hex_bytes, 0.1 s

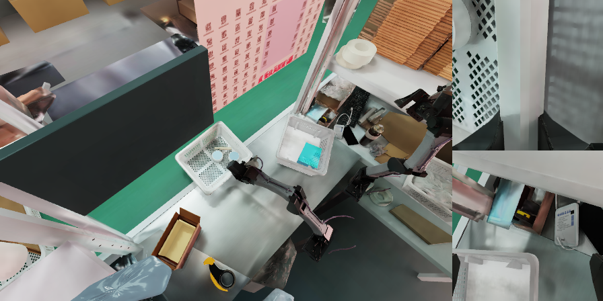R 860 762 699, 16 38 91, 84 43 -33, 87. L 36 1142 533, -10 74 67, 57 59 -57, 16. Camera 1260, -1 86 51, 100 1 0

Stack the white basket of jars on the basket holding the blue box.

8008008008008008000008408C27BB7517EB7A4FFF
